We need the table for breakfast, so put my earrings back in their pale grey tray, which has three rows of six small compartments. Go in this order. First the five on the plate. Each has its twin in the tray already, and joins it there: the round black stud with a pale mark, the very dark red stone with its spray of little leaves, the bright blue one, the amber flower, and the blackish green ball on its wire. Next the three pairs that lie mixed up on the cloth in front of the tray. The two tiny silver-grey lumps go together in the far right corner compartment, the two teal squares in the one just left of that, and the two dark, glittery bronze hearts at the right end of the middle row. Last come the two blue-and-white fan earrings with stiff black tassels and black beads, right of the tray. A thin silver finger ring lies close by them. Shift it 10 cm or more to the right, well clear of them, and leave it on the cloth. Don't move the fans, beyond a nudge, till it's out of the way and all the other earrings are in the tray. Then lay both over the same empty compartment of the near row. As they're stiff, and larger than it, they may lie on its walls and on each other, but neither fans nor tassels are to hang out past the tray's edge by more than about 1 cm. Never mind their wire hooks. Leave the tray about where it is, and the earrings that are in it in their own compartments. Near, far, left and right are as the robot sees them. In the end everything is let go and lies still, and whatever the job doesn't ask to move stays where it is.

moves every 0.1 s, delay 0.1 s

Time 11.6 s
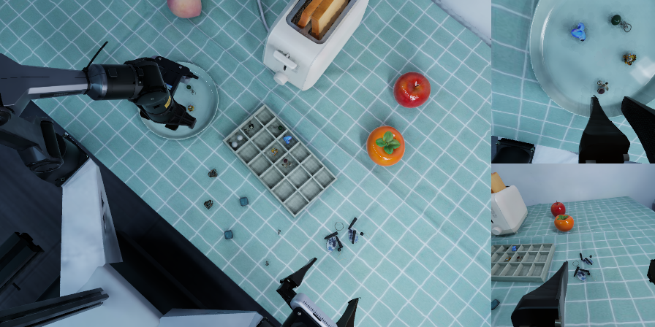C579 R539723238564536568571507430100 L454745324497600499590502457033

hold
hold
hold
L501503505500493500500
L503507510500486500500
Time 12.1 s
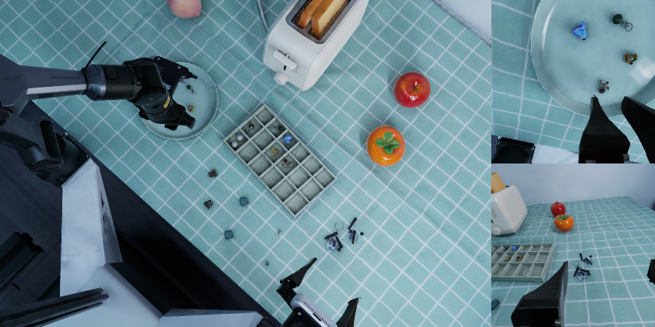C579 R539723238564536568571507430100 L453745324498600499591502458033

L503511509500486500500
L502516506500491500500
L501517502500496501500
L499517501
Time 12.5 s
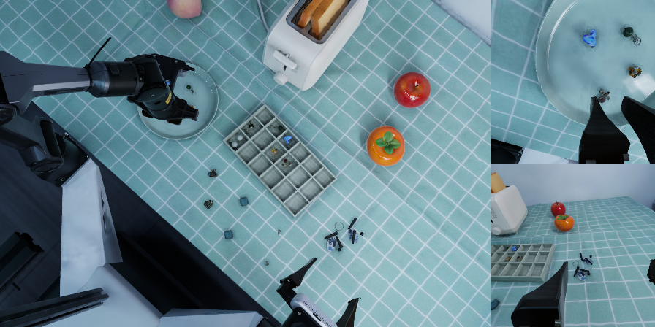C579 R539723238564536568571507430100 L454746326499600500595501469033

L499514500
L499511500
L499507499
L499505499
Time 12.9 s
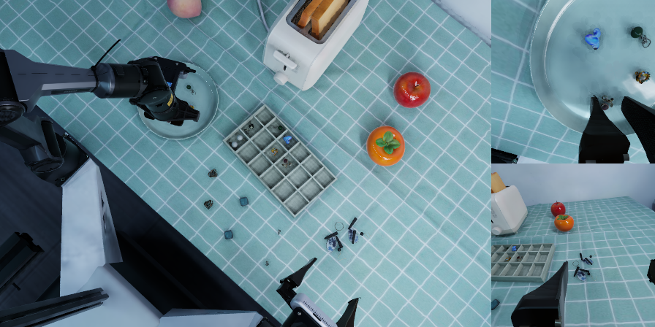C579 R539723238564536568571507430100 L455750326500600500596500471033

L498505499
L498505499
L498505499
L499503499
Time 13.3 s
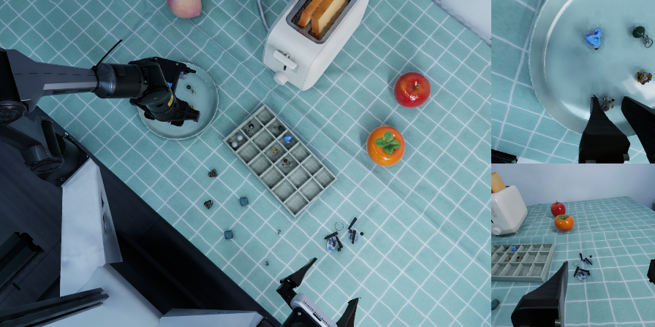C579 R539723238564536568571507430100 L455751326499600500596501471033

hold
hold
hold
L500501500500500500467
L499501500500500500467
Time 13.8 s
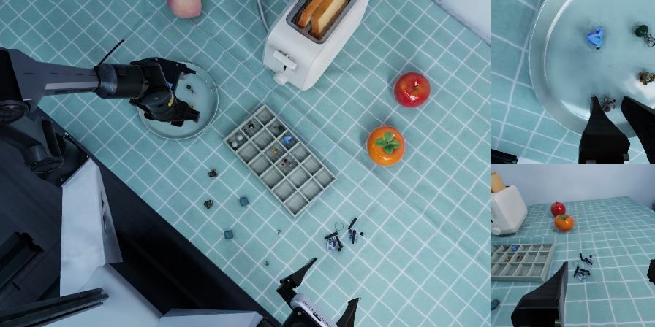C579 R539723238564536568571507430100 L454751326499600500596501471026

L499501500499500500482
L499501500499500500484
L499501500500500501484
L499500500500500500484
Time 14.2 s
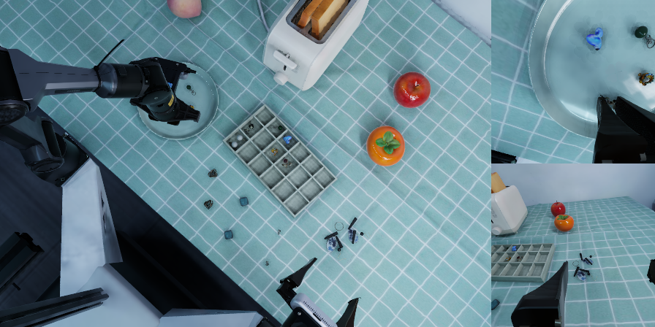C579 R539723238564536568571507430100 L455751326499600500596501471016

L499491499
L499482500
L514471494
L530461489500501498490
L551464480501501496490
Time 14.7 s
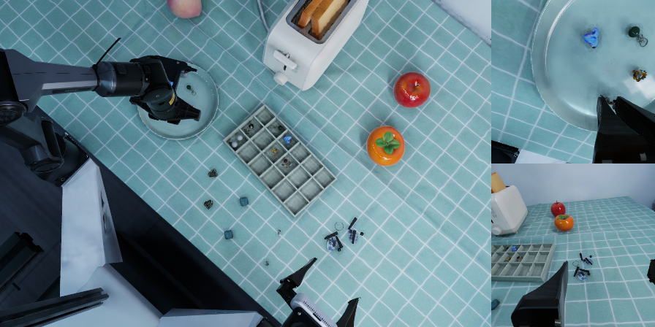C579 R539723238564536568571507430100 L456747326498600499596502472016

L563471473501502496490
L570481468500502497490
L572487467500502497490
L572492467500501497490
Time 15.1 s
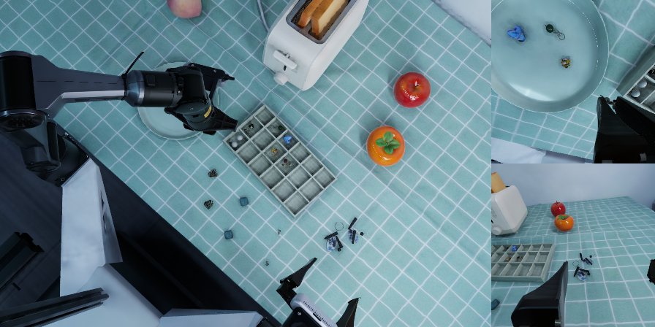C579 R539723238564536568571507430100 L478739317503600499595497469016

L572495467500501497490
L566498470500501497490
L561499473501502497490
L549501478
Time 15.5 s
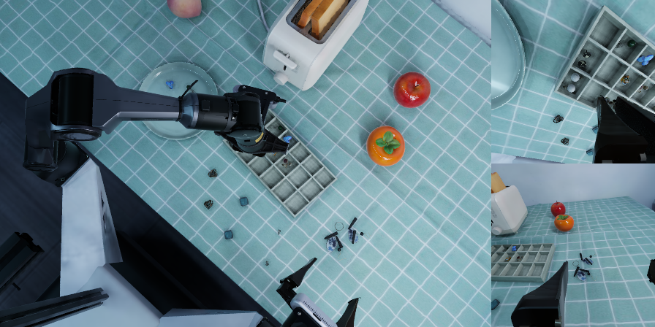C579 R539723238564536568571507430100 L503740306506600498595493468016

L541502482
L528503487501501499490
L518503491
L509502496
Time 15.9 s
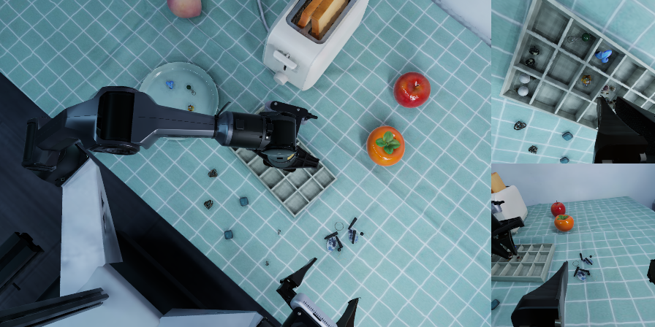C579 R539723238564536568571507430100 L516744299507600499594493467016

L504501498
L502498499
L502495499
L501494499
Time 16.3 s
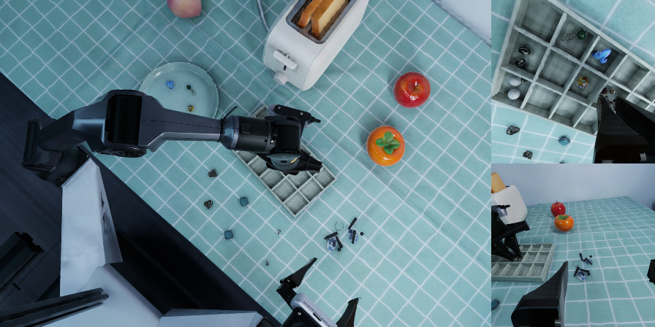C579 R539723238564536568571507430100 L517746299506600499594494467016

L501493499
L501493500
L501493500
L501494500
L501494499
L502494499
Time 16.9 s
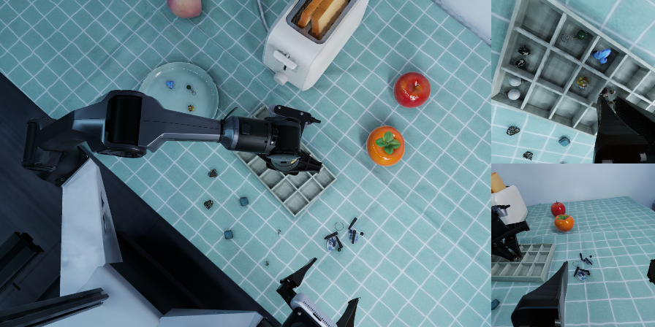C579 R539723238564536568571507430100 L517746299506600499594494467016

L502495500
L502495500
L501497500
L500498501
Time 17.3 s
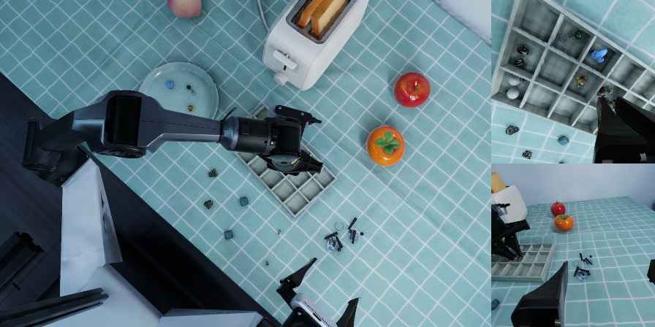C579 R539723238564536568571507430100 L518746299507600499594493466016

hold
hold
hold
hold
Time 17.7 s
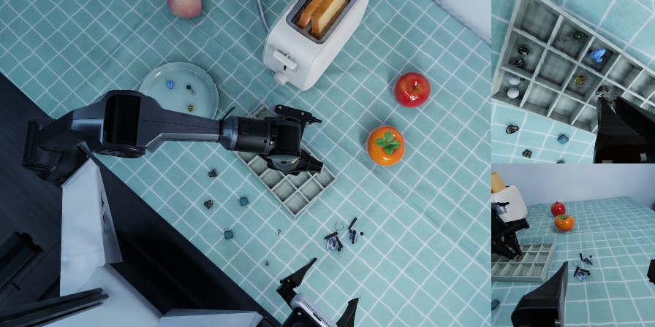C579 R539723238564536568571507430100 L518745298508600499594492467016

L500503499
L501504497
L500504497
L500504497
L500504498
L500504499
L500504499500500501514
L500504499500500501507
L500504499
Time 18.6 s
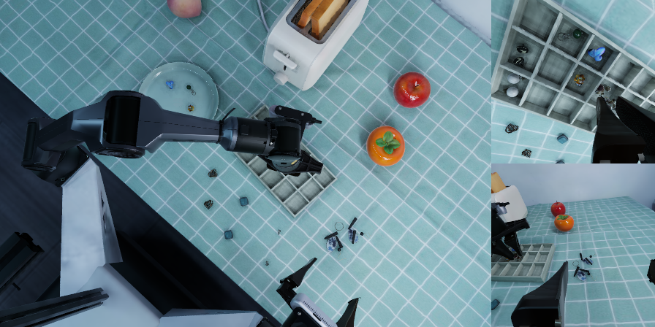C579 R539723238564536568571507430100 L518745298508600499594492467021

L500504499
L499503499
L499502500
hold
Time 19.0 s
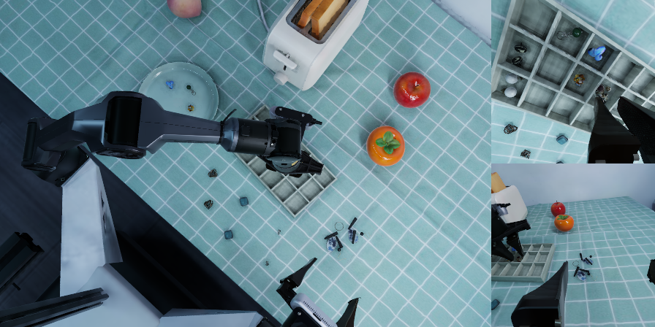C579 R539723238564536568571507430100 L518745298508600499594493467023

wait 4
L498493501
L497486502
L482484512500498500500
L469482522499496500500
L454483533499495500500
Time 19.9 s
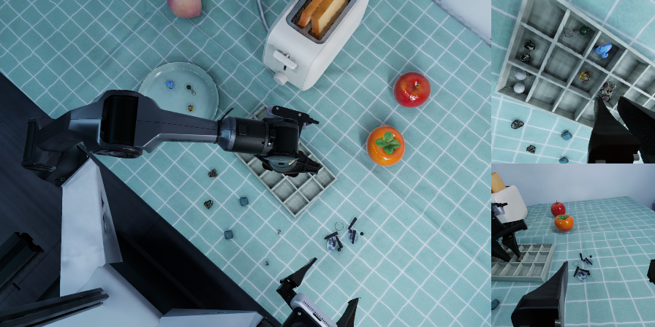C579 R539723238564536568571507430100 L514744299505600499594495467023

L447486542499493500500
L442490545500493500507
L441493544499493500507
L441495543499493500507
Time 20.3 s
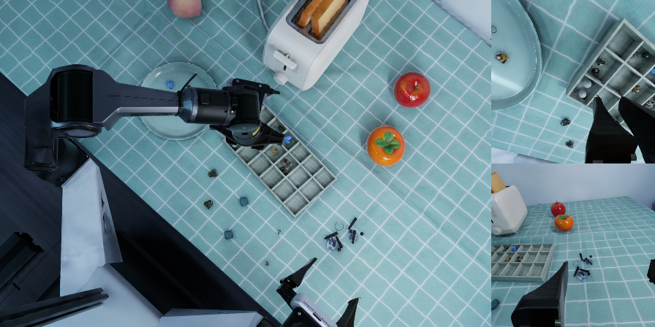C579 R539723238564536568571507430100 L494740313501600500597499475027

L441497543499493500500
L441499542499493500500
L442501542500493499500
L447503538500494499500
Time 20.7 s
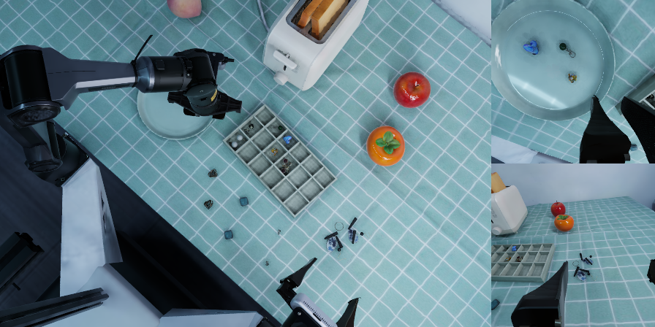C579 R539723238564536568571507430100 L473740328498600499599502484032

L452504534500495499500
L462506528500496499500
L468507524500497499500
L479508517
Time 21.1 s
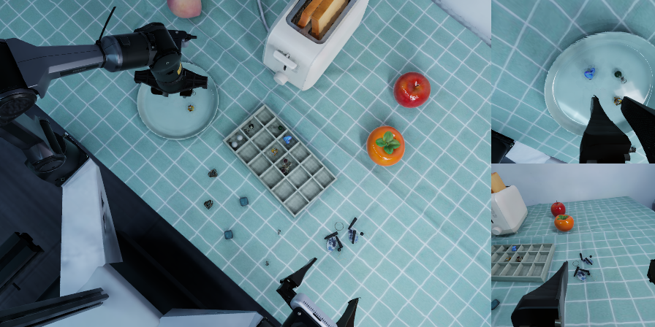C579 R539723238564536568571507430100 L457743339496600499599504491032

L486508512
L494504506
L499501503
L501499502
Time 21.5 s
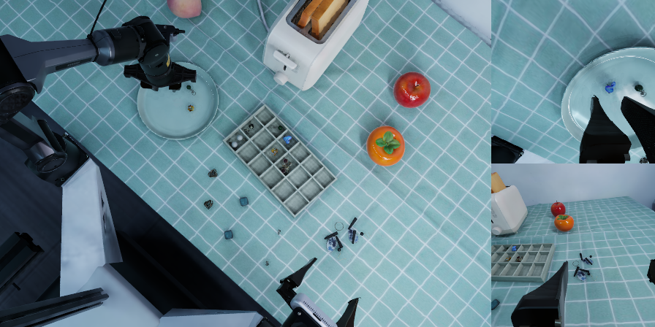C579 R539723238564536568571507430100 L452745342496600498600504491032

L501498501
L501498501
L501498501
hold
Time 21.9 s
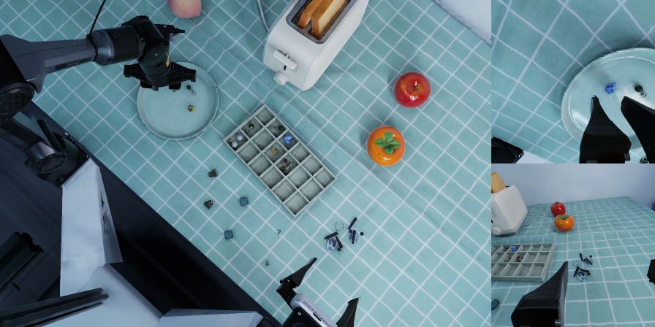C579 R539723238564536568571507430100 L452745343496600499600503491032

hold
hold
hold
hold
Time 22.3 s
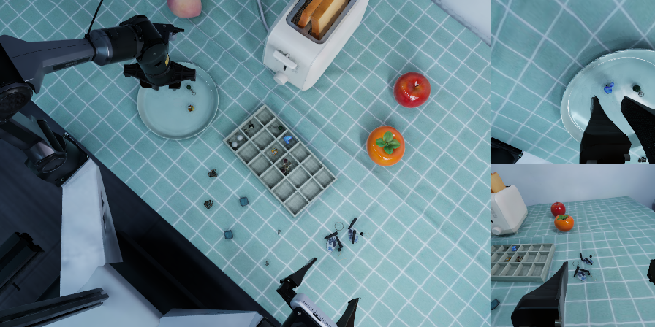C579 R539723238564536568571507430100 L452745343498600499600502491032

L502503505500496500500
L504506510500493500500
L504511509500493500500
L504515507500494500500
L503516504500496500500
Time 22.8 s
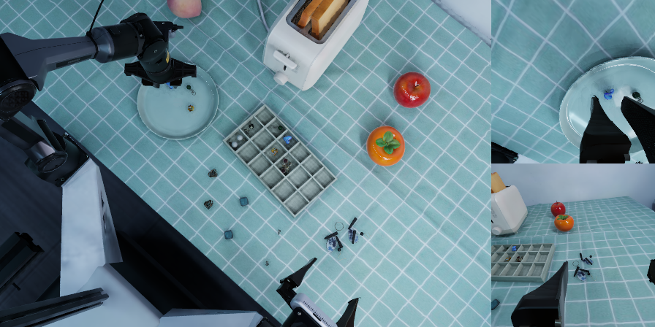C579 R539723238564536568571507430100 L453746345499600499600501496032

L502516502
L500514500
L499511500
L499508499
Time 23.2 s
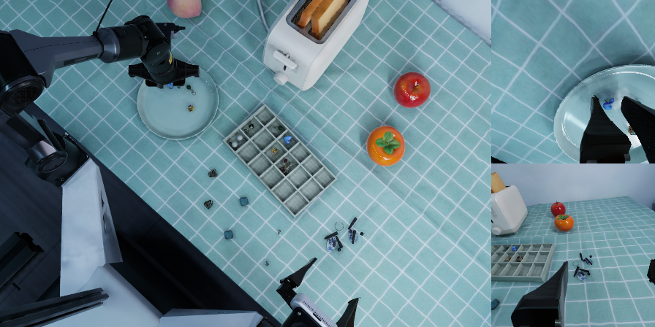C579 R539723238564536568571507430100 L454750346500600500600500497032

L499506499
L499505499
L498505499
L498505499
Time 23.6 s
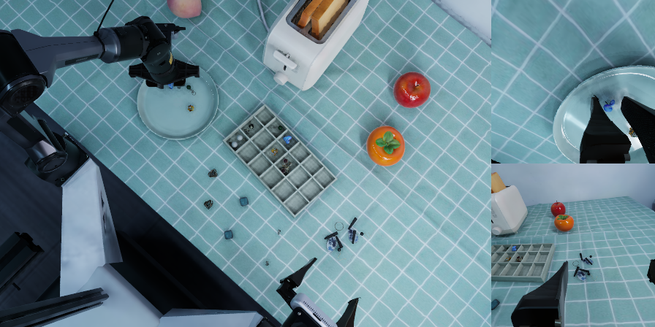C579 R539723238564536568571507430100 L454750346500600500600500497032

L499504499
L499502499
hold
hold
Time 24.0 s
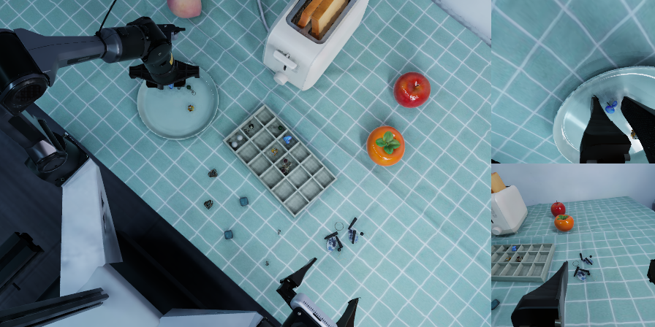C579 R539723238564536568571507430100 L454751346499600499600501499032

L500501500499501500468
L500501500499501500468
L500501499500501501483
L500501499500501501487
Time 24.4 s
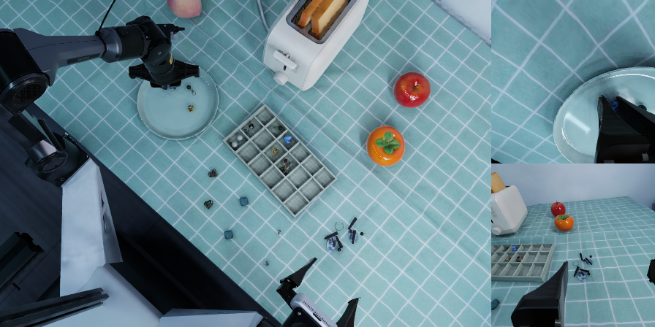C579 R539723238564536568571507430100 L453751346499600499600501499014

L500501499500501500487
L499501500500501500487
L500492500
L500484500
L511474494500503499490
L523464489501505498490
L542464479503510495490
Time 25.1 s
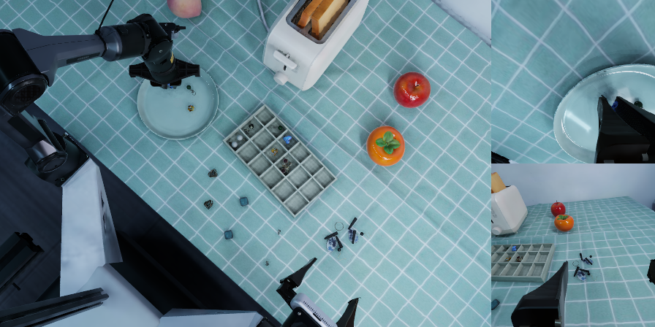C579 R539723238564536568571507430100 L455748345498600498600502498014

L556468471503514493490
L564475467504516492490
L566482465503517492490
L566488464503517492490
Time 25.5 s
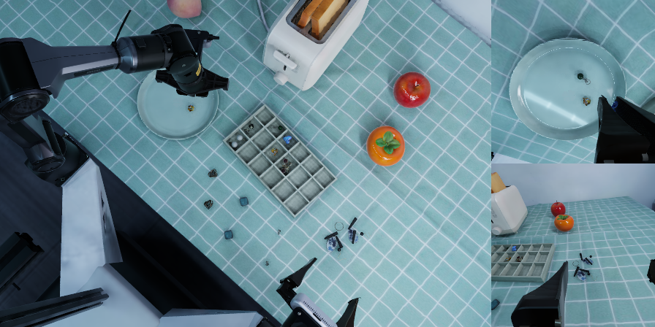C579 R539723238564536568571507430100 L474740336506600501598494481014

L566491463503517492490
L566493464503517492490
L566494465503517492490
L560496468503516493490
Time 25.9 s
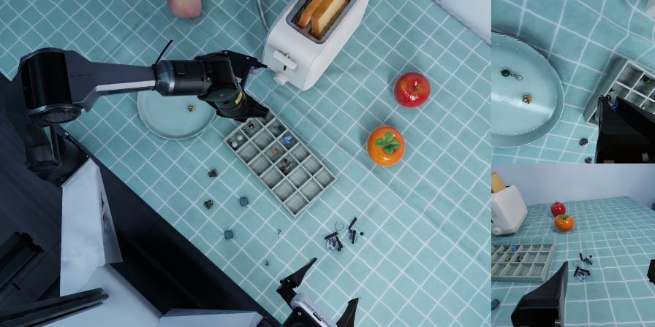C579 R539723238564536568571507430100 L496740323514599501592488462014

L555497471503515493490
L544499476503512494490
L537499480503510495490
L526500486502508497490
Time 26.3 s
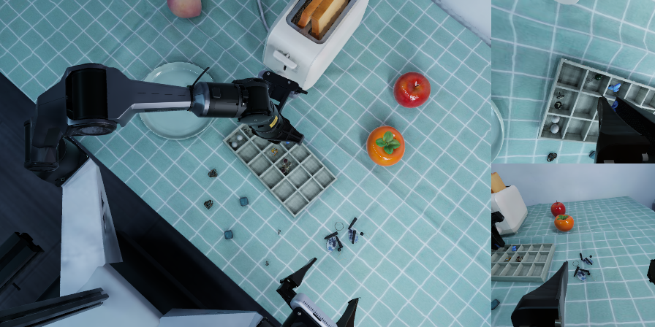C579 R539723238564536568571507430100 L514742314521598501584482449014

L519499490502506498490
L510500495501504498490
L505500497
L503496499
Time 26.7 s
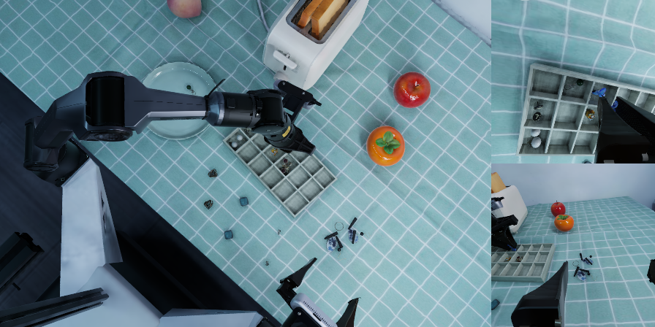C579 R539723238564536568571507430100 L519745311521598500582482445014

L503494499
L502493499
L502493499
L502493499
L502493499
L502493499
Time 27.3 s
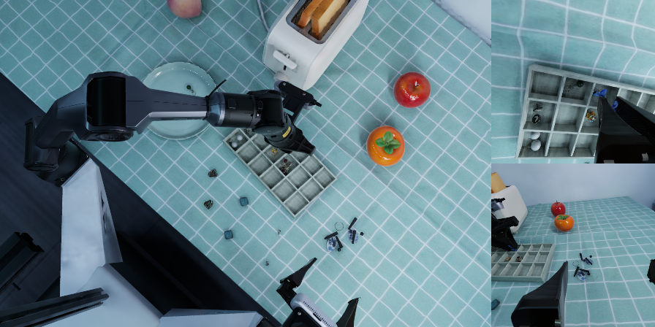C579 R539723238564536568571507430100 L519746311522598500581482444014

L502494499
L502494499
L501495500
L501496500
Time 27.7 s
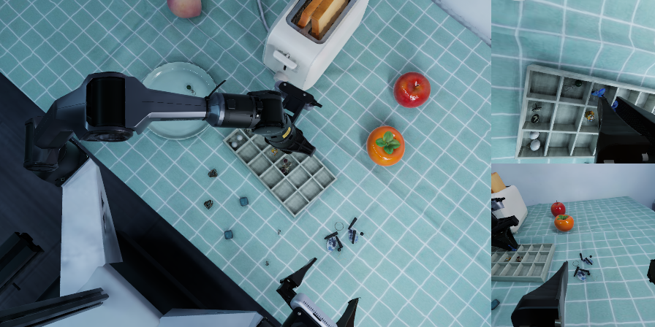C579 R539723238564536568571507430100 L519745311522597500581482444014

L501497500
hold
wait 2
L500500500500500500514
L500500500500500500507
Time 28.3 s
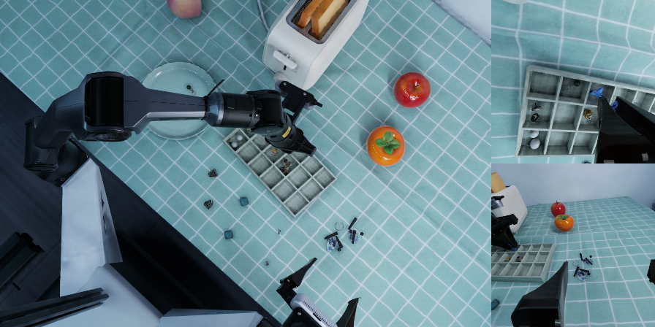C579 R539723238564536568571507430100 L520744311523597500580481444015

hold
hold
hold
hold
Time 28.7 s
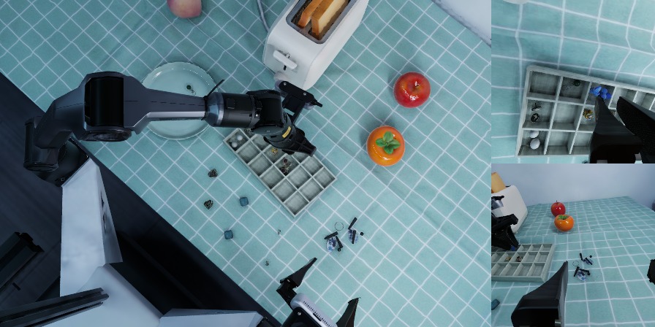C579 R539723238564536568571507430100 L520744311523597500580481444021

hold
L498492501
L495484502
L476482508500500504500
L456484514500500507500
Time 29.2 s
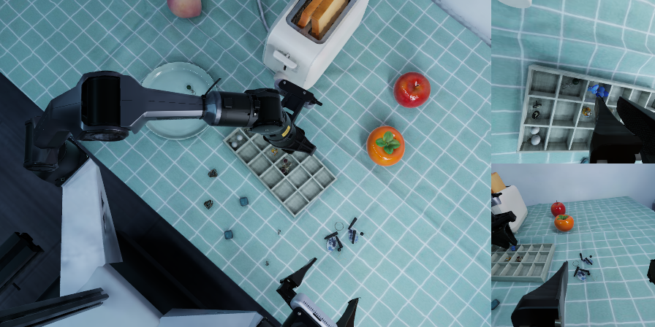C579 R539723238564536568571507430100 L519741311524597500580480443021

L435492521500500510506
L424499527499499512506
L419504529499499513507
L419506527499499513500
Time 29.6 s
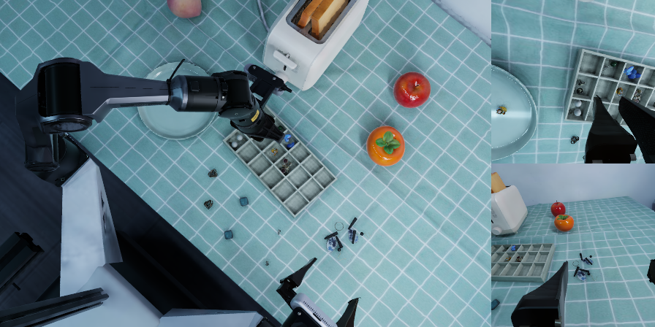C579 R539723238564536568571507430100 L499737318516599501581488443027

L424510524498500512500
L430512521498500511500
L442515517498500510500
L452517513499500508500
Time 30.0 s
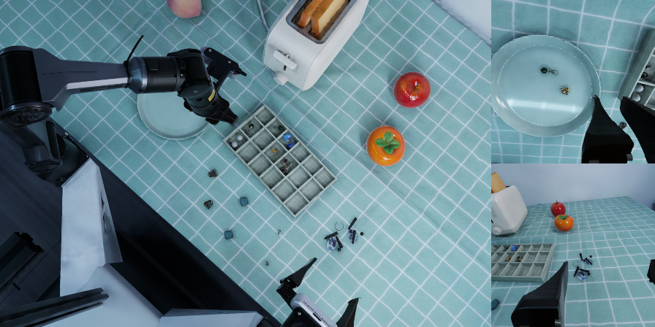C579 R539723238564536568571507430100 L476739326504600501582497443029

L466517509499500505500
L477517507499500503500
L489511505
L495506503
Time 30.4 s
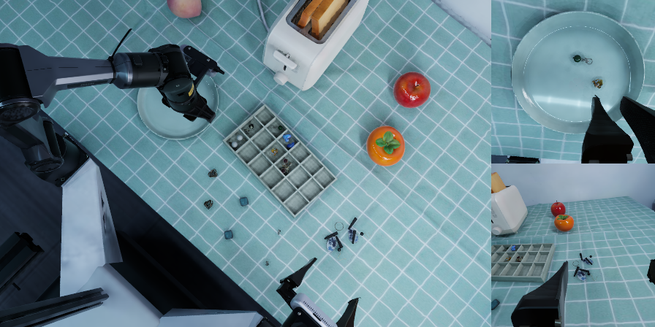C579 R539723238564536568571507430100 L465743329498600499582501442029

L497503502
L497503502
L497503502
L498503501
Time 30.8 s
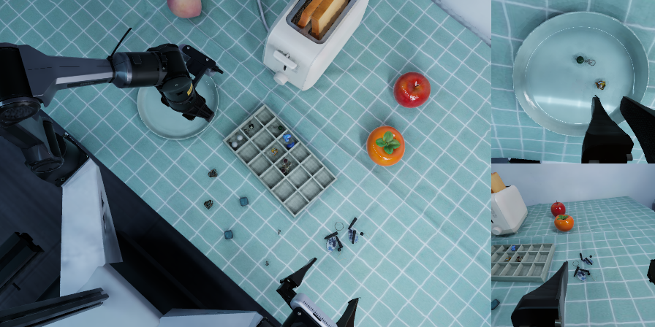C579 R539723238564536568571507430100 L464744329498600499581501442029

L498502500
L499502500
hold
hold
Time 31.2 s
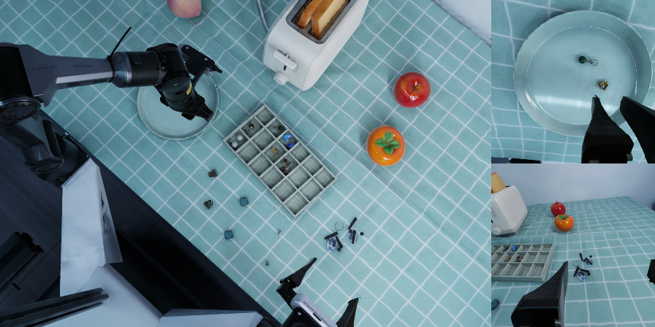C579 R539723238564536568571507430100 L464744330498600499582501442029

hold
L502504505
L504507511500499501500
L504511511
L505513508
L505513505
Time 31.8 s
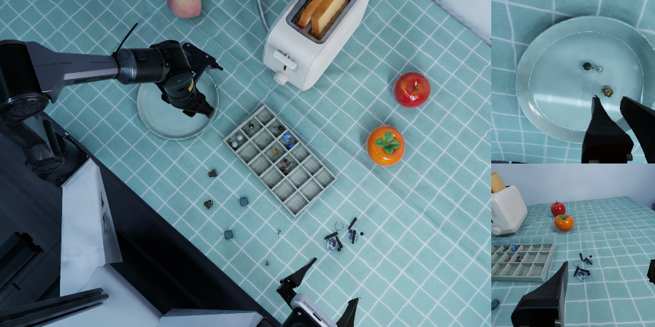C579 R539723238564536568571507430100 L464747332497600499582502443029

L503513503
L501511501
L500509500
L500505500
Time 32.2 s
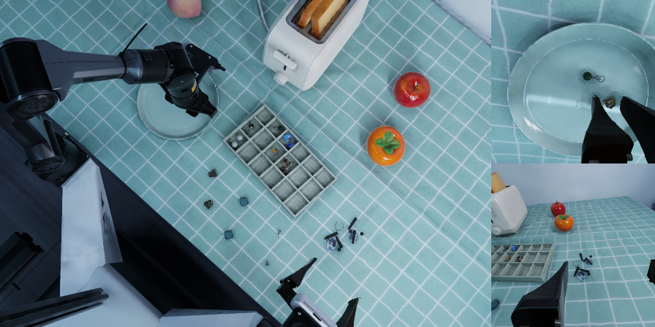C579 R539723238564536568571507430100 L465751333498600500582502443029

L500503500
L499502499
L499502499
L499502499
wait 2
L500501500500500500470
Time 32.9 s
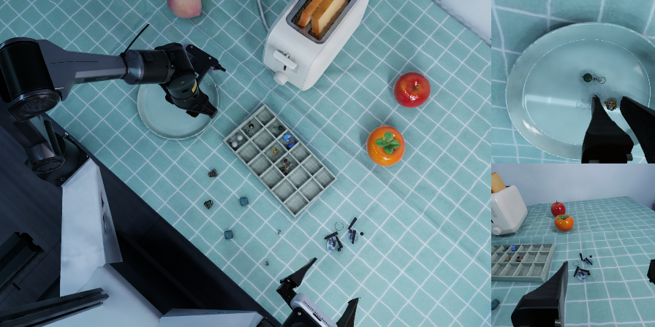C579 R539723238564536568571507430100 L465751333498600500582502443029

L500501500500500500470
L499501499500500501485
L499501499500500501487
L499501500500500501487
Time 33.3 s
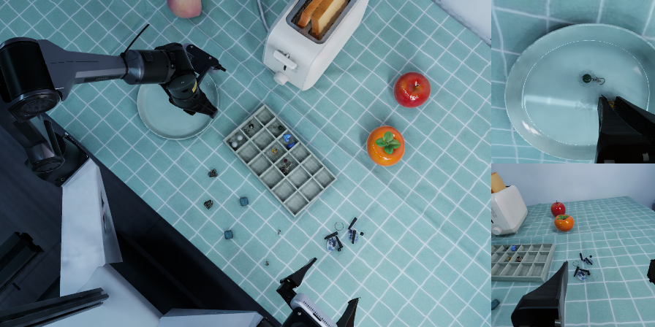C579 R539723238564536568571507430100 L465751333498600500582501443013

L499501500500500501487
L499491500
L499482499
L513471492
L528460486501500498490
L549461474501500496490
L561467465501499495490
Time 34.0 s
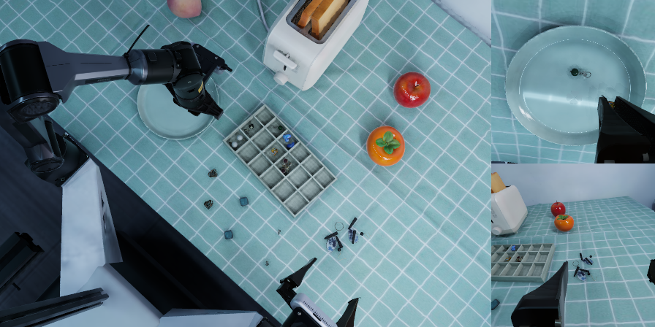C579 R539723238564536568571507430100 L468747331496600499582503443013

L567479459501499496490
L568488456500498497490
L563494459
L558497463
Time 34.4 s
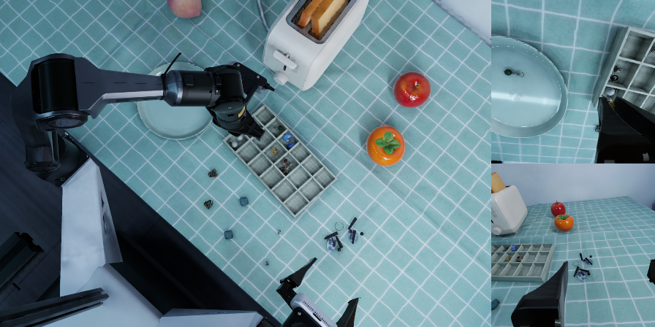C579 R539723238564536568571507430100 L492740317501600499582499443013

L548500470500499498490
L539502475
L527503483
L519502488
